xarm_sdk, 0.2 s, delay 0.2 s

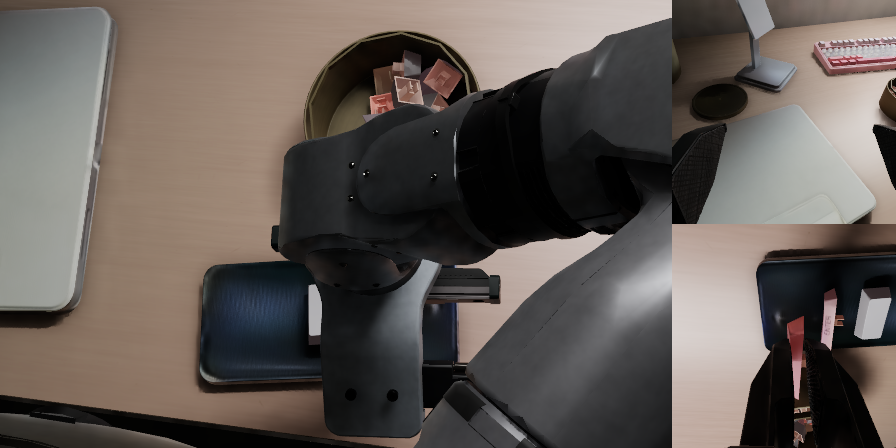R 180 -70 60, 4 6 -100, -12 99 5, 7. L 169 279 190, 90 -36 -26, -36 -93 3, 82. Camera 20 -212 708, 28 27 -92, 17 -96 -23
right.set_servo_cartesian([179.6, -70.0, 60.5, 177.1, 2.6, -173.3])
right.set_gripper_position(68)
left.set_servo_cartesian([168.8, 279.3, 189.6, 172.9, -75.0, -14.4])
left.set_gripper_position(850)

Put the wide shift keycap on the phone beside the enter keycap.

right.set_servo_cartesian([171.4, -72.4, 46.2, 177.1, 2.7, -172.8])
right.set_gripper_position(0)
left.set_servo_cartesian([168.8, 279.2, 189.7, 173.0, -75.0, -14.5])
